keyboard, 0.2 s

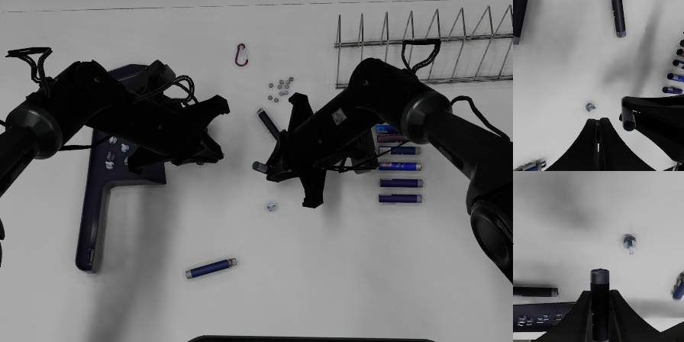R -32 795 361, -59 80 -7, 9 -2 -100, 11. L -118 745 371, 53 84 8, 81 -53 25, 2. Camera 863, -7 91 41, 100 8 0

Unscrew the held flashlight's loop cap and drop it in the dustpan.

R> d51 s11 i2 e2 l10 x11 L> a43 f12 w24 i4 e4 j10 x2
